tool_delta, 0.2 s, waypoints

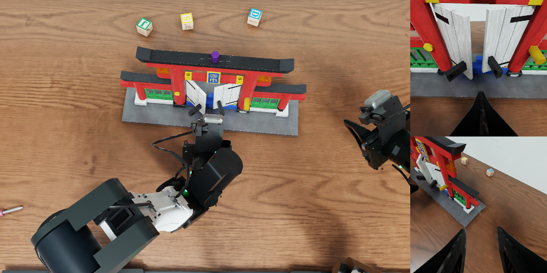R 299 672 277, -44 52 73, 79 -16 59, 38. L 21 809 304, 7 43 90, 100 0 -8, 0. Camera 885, 1 94 33, 100 -1 0

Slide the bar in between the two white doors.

R506506495509505504501 L500500500500500500500
